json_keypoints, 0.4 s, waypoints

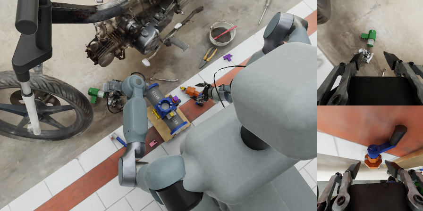R 305 -160 37, 56 36 -75, -54 84 -1, 75. L 525 227 118, 44 32 -84, 79 -58 19, 60. Camera 48 229 1376, 21 -13 -97, -53 -84 0
{"right": {"points": [237.8, -203.3, 126.6, 331.1, -200.0, 37.5, 279.3, -120.4, 36.9]}, "left": {"points": [472.1, 189.2, 218.9, 556.3, 203.9, 125.7, 492.9, 250.3, 110.1]}}

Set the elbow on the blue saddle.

{"right": {"points": [246.4, -219.2, 234.8, 325.1, -174.4, 146.5, 258.2, -131.2, 144.8]}, "left": {"points": [534.1, 235.5, 179.8, 610.7, 236.0, 79.1, 553.3, 290.2, 67.4]}}
